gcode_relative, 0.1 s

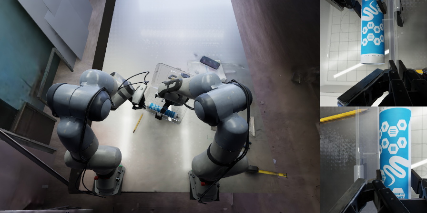R 405 -19 44, -22 36 -91, 87 -35 -35, 48. L 412 111 78, -9 -50 -86, -93 35 -10, 9. Camera -169 -17 1214, 46 1 -89, 5 -100 1

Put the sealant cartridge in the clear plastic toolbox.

T1 G91 G1 X0.0 Y0.0 Z0.0 A0.0 B0.0 C0.0 S7.7
T2 G91 G1 X0.0 Y0.0 Z0.0 A0.0 B0.0 C0.0 S0.1
